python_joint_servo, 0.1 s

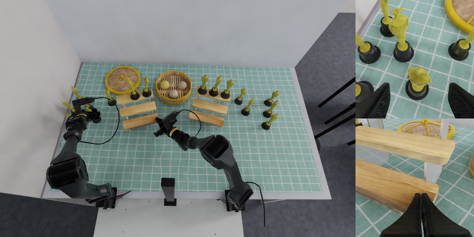R joints 44 123 -59 1 -43 1, 387 81 69, 70 65 -29, 68 -73 -1, 0. L joints 18 89 -52 -3 15 3, 386 437 127, 65 21 -73, 32 -95 1, 65. Camera -89 -18 1022, 46 -1 -89, 2 -100 2
right.servo_j([0.762, 2.151, -1.026, 0.013, -0.750, 0.011])
right.gripper.move(0.000)
left.servo_j([0.315, 1.551, -0.905, -0.051, 0.261, 0.051])
left.gripper.move(0.065)

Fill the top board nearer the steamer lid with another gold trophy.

right.servo_j([0.761, 2.174, -1.007, 0.009, -0.717, 0.014])
left.servo_j([0.310, 1.675, -0.945, -0.030, 0.178, 0.024])
left.gripper.move(0.058)
